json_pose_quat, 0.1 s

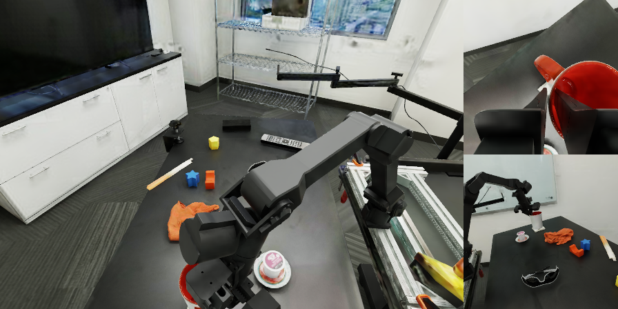R 411 292 106, 30 26 -92, 74 -67 5, 6. Camera 366 475 581, 7 -79 -61, -100 -9 0
{"arm": {"position": [0.411, 0.292, 0.106], "rotation": [0.057, -0.892, -0.404, -0.194], "gripper": 0.006}}

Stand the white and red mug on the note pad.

{"arm": {"gripper": 0.030}}
